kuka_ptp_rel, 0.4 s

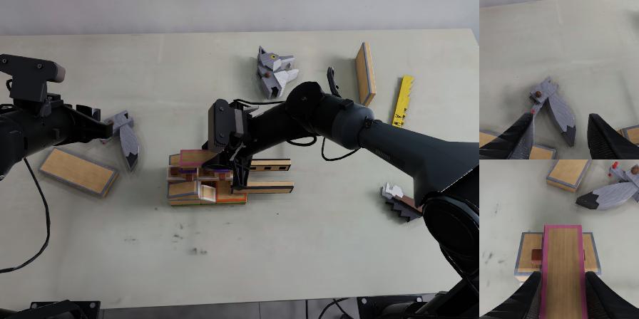R joints 32 109 -68 60 46 -99, 292 36 142, 0 72 -70, 100 1 1, 31. L joints -10 70 -48 0 31 0, 324 242 236, 69 -12 -72, -18 -98 0, 43. Camera 4 0 717, 44 -3 -90, -2 -100 2

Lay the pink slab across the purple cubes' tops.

R: PTP_REL {A1 -0.06, A2 0.12, A3 0.08, A4 0.21, A5 -0.05, A6 -0.27}
R: GRIP(0.0)
L: GRIP(44.0)
